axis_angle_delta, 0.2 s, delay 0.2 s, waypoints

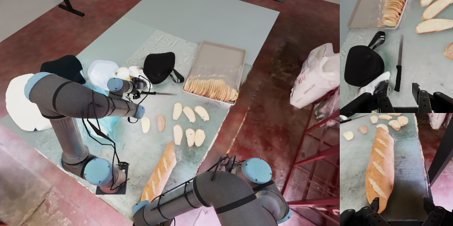R -187 127 116, 54 -20 -81, -48 -87 -11, 87. L 574 236 191, 48 -28 -83, -87 -2 -50, 50. Camera -170 15 1193, 49 2 -87, 0 -100 -2

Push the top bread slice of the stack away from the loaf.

done
